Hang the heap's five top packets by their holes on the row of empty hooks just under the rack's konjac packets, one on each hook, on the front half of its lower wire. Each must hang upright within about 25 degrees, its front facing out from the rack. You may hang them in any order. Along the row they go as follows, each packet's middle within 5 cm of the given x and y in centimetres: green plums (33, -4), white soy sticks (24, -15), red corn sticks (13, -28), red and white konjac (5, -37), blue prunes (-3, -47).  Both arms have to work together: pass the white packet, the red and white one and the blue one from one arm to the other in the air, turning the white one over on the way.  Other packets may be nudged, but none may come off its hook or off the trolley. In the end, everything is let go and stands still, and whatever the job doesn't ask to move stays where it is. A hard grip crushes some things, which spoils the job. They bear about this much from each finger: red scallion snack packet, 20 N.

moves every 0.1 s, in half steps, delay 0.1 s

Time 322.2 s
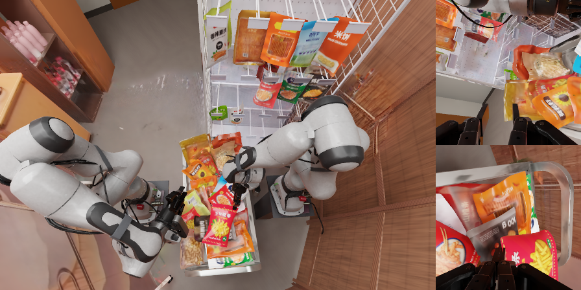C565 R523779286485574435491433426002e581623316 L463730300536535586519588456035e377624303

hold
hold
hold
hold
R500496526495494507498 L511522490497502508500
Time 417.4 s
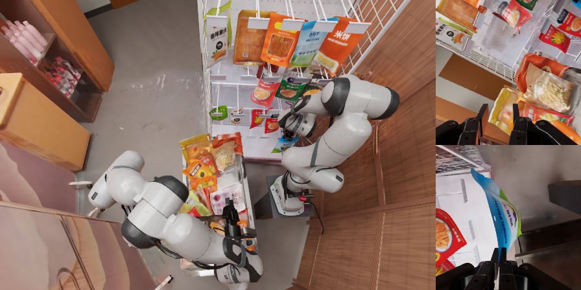C565 R612797401490599502483501401005e614631352 L515752294492512599548587493035e456657269

R565538548544478482495
R565536546544476486495
R550532538535480491495
R539526537527484494495
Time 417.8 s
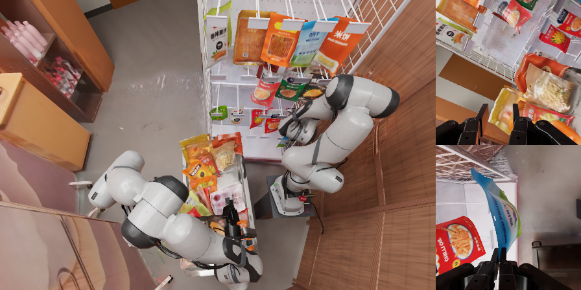C565 R621799407497597522493522403005e622637358 L515752294492512599548587493035e456657269

R528520541522486497495
R519512548520488497495
R517510548518488498495
R514510542516490498495
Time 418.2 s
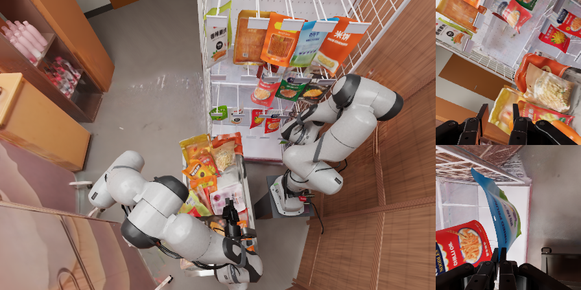C565 R624801410497596529496529404005e629641360 L515752294492512599548587493035e456657269

R513510539514490498495
R513512535514492498495
R513510535514492498495
R511512535512492498495
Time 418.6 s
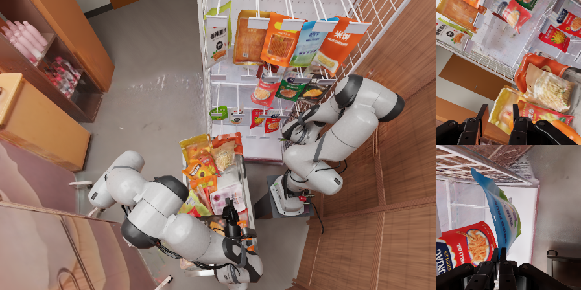C565 R626800413497594533498533406005e631642360 L515752294492512599548587493035e456657269

R508512529510492499495
R505512524510494499495
R503510520508494499495
R502510516508494499495
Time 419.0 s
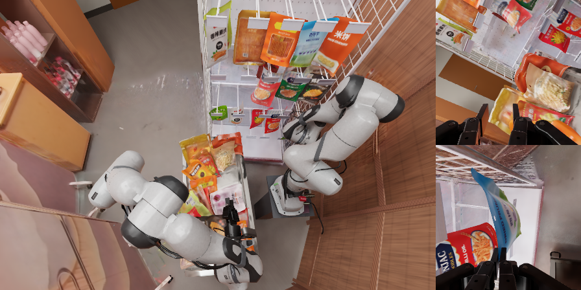C565 R627800415497594535499535406005e633644361 L515752294492512599548588493035e456657269

R502510516506494499495
R502510516506494499495
R504510512506496499495
R503508508
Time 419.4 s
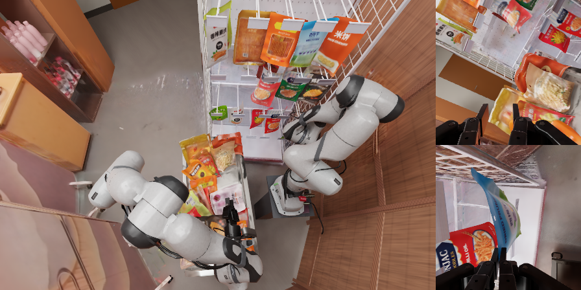C565 R627801417497593536501536407005e634645361 L515752294492512599548588493035e456657269

R501506504
hold
hold
R500496500
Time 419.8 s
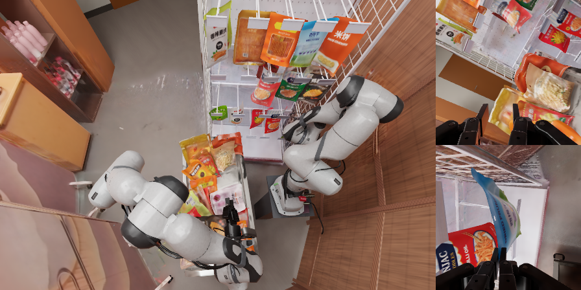C565 R627802417496593538501538407005e635647363 L515752294492512599548588493035e456657269

R500496498
R500496498
R500496498
R500496498
R500496498
R500496498
R500496498
R500496498
R500496498
R500496498
R499498496
R497498496
R497500494
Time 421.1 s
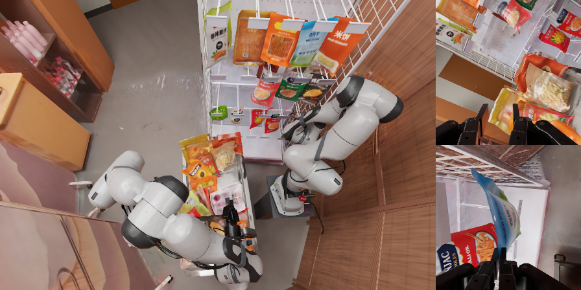C565 R627802418497592538502538408005e635647363 L515752294492512599548588493035e456657269

R497500496
hold
hold
hold
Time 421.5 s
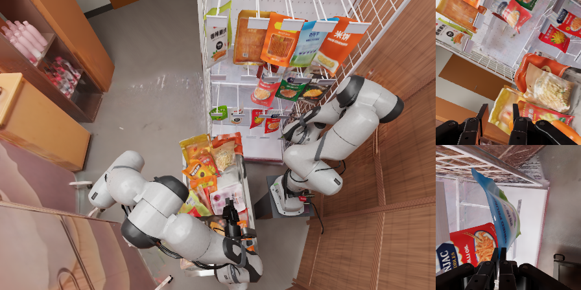C565 R627802417497592538502538408005e635646363 L516752294492512599548587493035e456657269

hold
R500502514502500498495
R502502528503500495495
R504502542505500493495
R509504553507502493495
R510506559509502493495
R510512559509502493495
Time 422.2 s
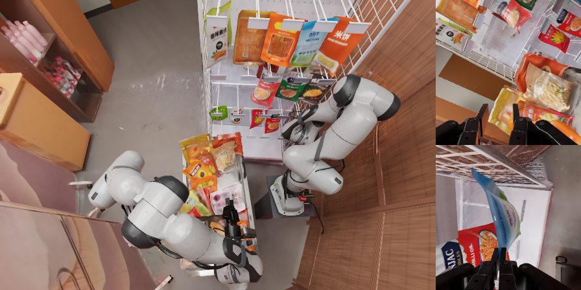C565 R626801421498592539504539408005e632646365 L516752294492512599548587493035e456657269

R510516557509502493495
R508522555507502493495
R507522550505502495495
R508522545505502495495
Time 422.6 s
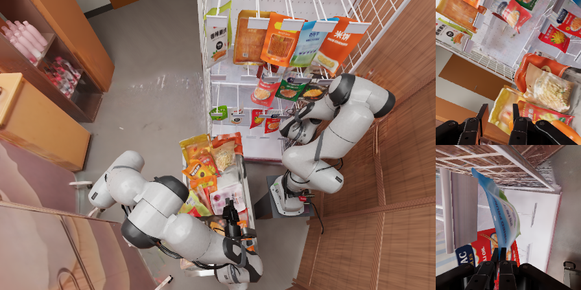C565 R626800429501591542505542409005e630647367 L516752294492512599548587493035e456657269

R512518541504502497495
R513516537502504498495
R512508531498506498495
R509502525496508499495
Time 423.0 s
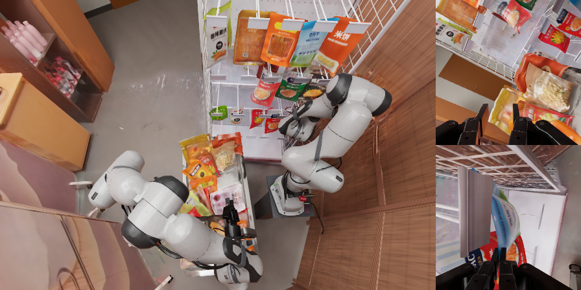C565 R626800433502590544504544410005e628648369 L516752294492512599548587493035e456657269

R507498521492510501495
R506488517492510501495
R506484515490514503495
R506480515488518504495
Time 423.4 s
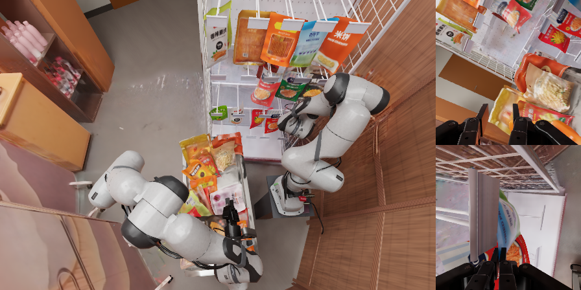C565 R627799435504591542501541409005e625647369 L516752294492512599548587493035e456657269

R504480516486520504495
R502480516487522506495
R500478516487522506495
R500478516487522506495
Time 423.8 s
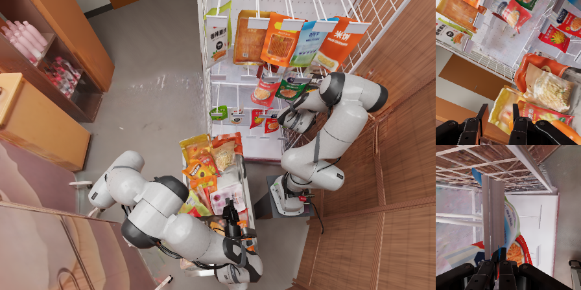C565 R627795437506593535493535407005e618642367 L516752294492512599548587493035e456657269

R502480514487522508495
R500480514487524508495
R502488512491518507495
R501496508495512505495
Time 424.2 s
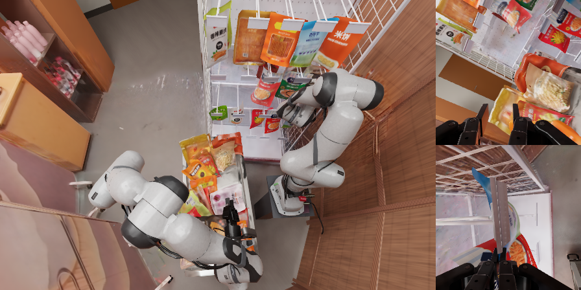C565 R627792438507595529484530406005e611638364 L516752294492512599548587493035e456657269

R501504506497508505495
R504510501496506503495
R504510501496506503495
R503510504496506503495
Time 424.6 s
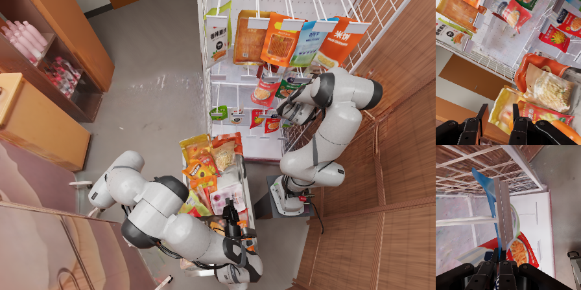C565 R628791438507596529482529406005e609637364 L516752294492512599548588493035e456657269

R499508506
R499508506
R499508504
R500508502
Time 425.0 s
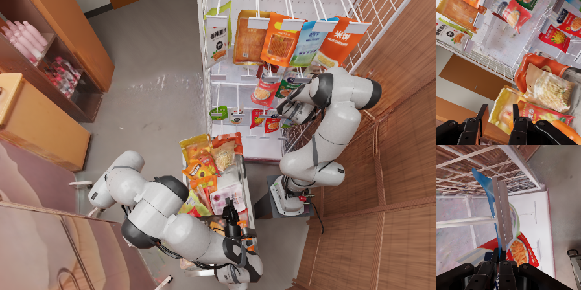C565 R627791439506596528480528406005e609638364 L515752294492512599548588493035e456657269

R502508500
R502506500
hold
hold
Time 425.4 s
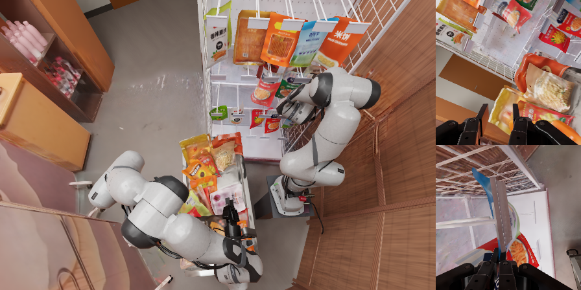C565 R627792438506596527480528406005e609638365 L515752294492512599548588493035e456657269

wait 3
R502494502504498499495
R505490503
R505490503
R502490502
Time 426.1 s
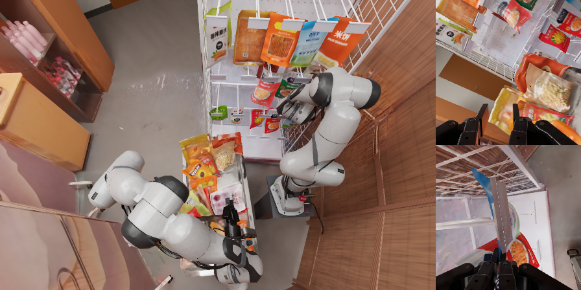C565 R628792439506596527479528406005e609638365 L515752294492512599548588493035e456657269

R499492506
R497494510
R498496514
R498500516
R498504518
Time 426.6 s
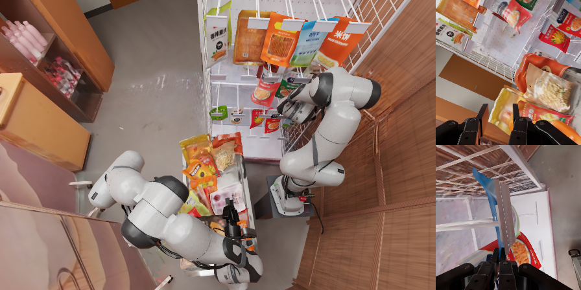C565 R628792440506596528479529407005e609638365 L515752294492512599548588493035e456657269

R497510521504494497495
R496510517504494497495
R497512519506492497495
R497510523507490495495
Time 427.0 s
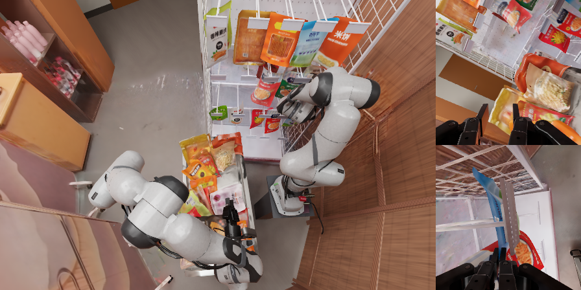C565 R628792441506596528479529407004e609639366 L515752294492512599548588493035e456657269

R497510523507490495495
R499510524507488495495
R501512522507486495495
R503510520507486495496
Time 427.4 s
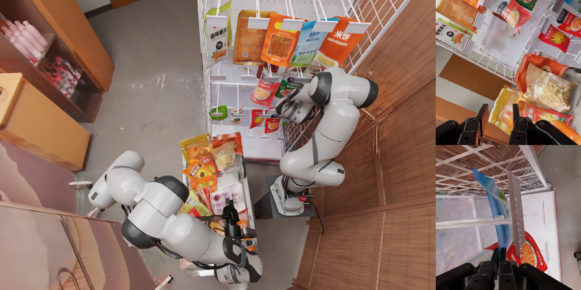C565 R628794444507595531481532407004e610641368 L515752294492512599548588493035e456657269

R503510520509484495495
R503510522511482492495
R503510524513480492496
R501508524513480492496
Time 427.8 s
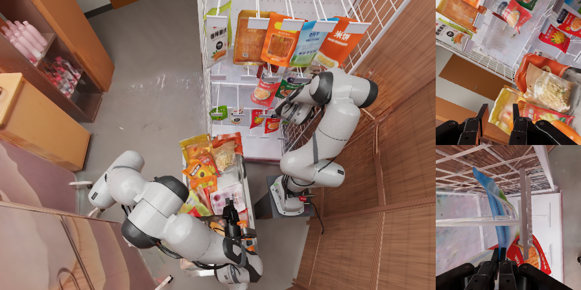C565 R628795446508594534486535407004e612643370 L515752294492512599548588493035e456657269

R500506518511482494496
R500504514508486497496
R499500510506490497496
R499498508504492497496
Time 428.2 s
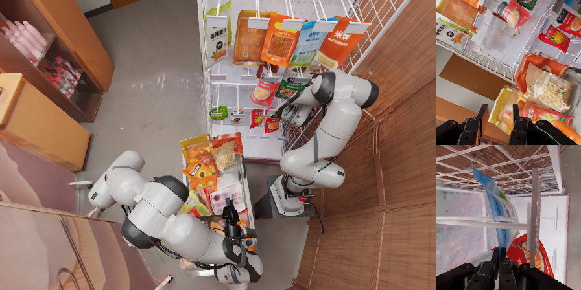C565 R628796448508592538492539408004e615645371 L515752294492512599548588493035e456657269

R499498508504492497496
R499498508504492497496
R499500506504494497496
hold
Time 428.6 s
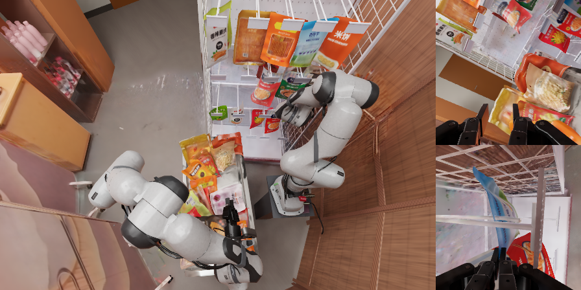C565 R628796449508592539494540408004e616646372 L515752294492512599548588493035e456657269

hold
hold
hold
hold
